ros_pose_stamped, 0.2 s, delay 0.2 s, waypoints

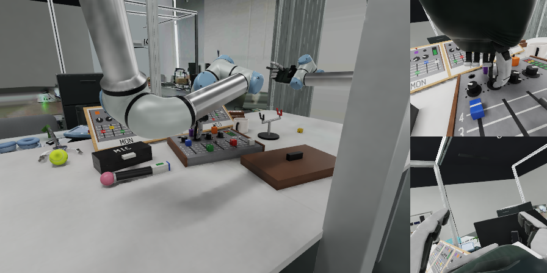R 771 -800 395, 59 71 37, 80 -53 -27, 94, tips 37 78 213, 34 190 206, 11 102 144, -14 105 142, -31 108 141. L 525 -2 62, 0 -1 -100, 97 -23 0, 28, tips -29 98 211, -31 140 212, -14 98 148, 10 103 143, 26 109 141. Camera -361 557 398, 78 -54 -31, -57 -82 0
right_pose: {position: {x: 0.7712, y: -0.8000, z: 0.3951}, orientation: {x: -0.537, y: -0.160, z: -0.690, w: 0.458}}
right_gripper: {position: 0.0940}
right_thumb: {thumb_x: 0.0375, thumb_y: 0.0783, thumb_z: 0.2132}
right_index: {index_x: 0.0340, index_y: 0.1897, index_z: 0.2062}
right_middle: {middle_x: 0.0109, middle_y: 0.1023, middle_z: 0.1442}
right_ring: {ring_x: -0.0140, ring_y: 0.1046, ring_z: 0.1422}
right_little: {little_x: -0.0314, little_y: 0.1078, little_z: 0.1413}
left_pose: {position: {x: 0.5253, y: -0.0017, z: 0.0621}, orientation: {x: 0.784, y: 0.620, z: -0.002, w: 0.003}}
left_gripper: {position: 0.0279}
left_thumb: {thumb_x: -0.0293, thumb_y: 0.0978, thumb_z: 0.2112}
left_index: {index_x: -0.0314, index_y: 0.1400, index_z: 0.2116}
left_middle: {middle_x: -0.0144, middle_y: 0.0977, middle_z: 0.1479}
left_ring: {ring_x: 0.0098, ring_y: 0.1033, ring_z: 0.1434}
left_little: {little_x: 0.0265, little_y: 0.1085, little_z: 0.1405}

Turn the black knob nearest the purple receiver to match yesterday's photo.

left_pose: {position: {x: 0.5245, y: -0.0019, z: 0.0612}, orientation: {x: 0.727, y: 0.686, z: -0.002, w: -0.001}}
left_gripper: {position: 0.0202}
left_thumb: {thumb_x: -0.0294, thumb_y: 0.0975, thumb_z: 0.2113}
left_index: {index_x: -0.0315, index_y: 0.1402, index_z: 0.2116}
